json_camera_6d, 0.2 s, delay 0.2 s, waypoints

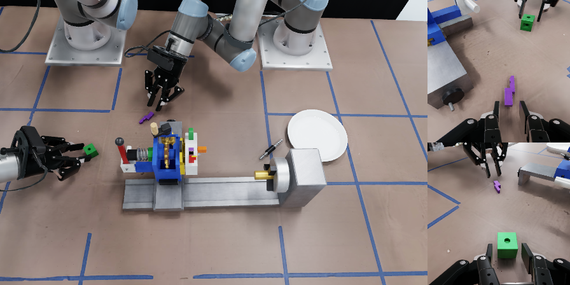R -364 28 843, 62 -13 77, 60 72 -36, 44. L -182 -115 930, -42 85 30, -84 -50 23, 28. Camera 792, 5 -49 -87
{"right": {"position": [-0.364, 0.028, 0.843], "rotation": [0.503, -0.686, -0.526, 0.599, 0.715, -0.360], "gripper": 0.044}, "left": {"position": [-0.182, -0.115, 0.930], "rotation": [-0.349, 0.153, -0.925, -0.836, -0.497, 0.233], "gripper": 0.028}}

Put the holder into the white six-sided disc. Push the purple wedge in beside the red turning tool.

{"right": {"position": [-0.358, 0.026, 0.848], "rotation": [0.512, -0.680, -0.525, 0.583, 0.723, -0.369], "gripper": 0.044}, "left": {"position": [-0.185, -0.108, 0.933], "rotation": [-0.350, 0.155, -0.924, -0.830, -0.508, 0.229], "gripper": 0.028}}
